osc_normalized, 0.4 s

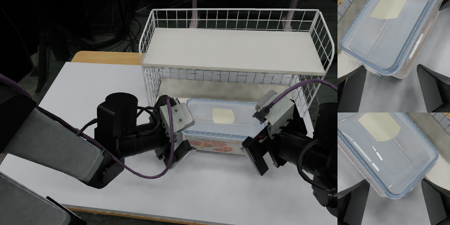R 277 -128 72, 71 58 -40, 70 -67 27, 83. L 275 39 66, 56 -77 -31, -83 -48 -28, 79. Camera -78 -2 563, 64 14 -76, 14 -99 -6

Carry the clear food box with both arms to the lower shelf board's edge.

[0.092, -0.032, -0.189, 0.068, -0.072, 0.085, -0.88, 0.154, -0.031, -0.115, -0.105, -0.140, -0.087, -0.79]
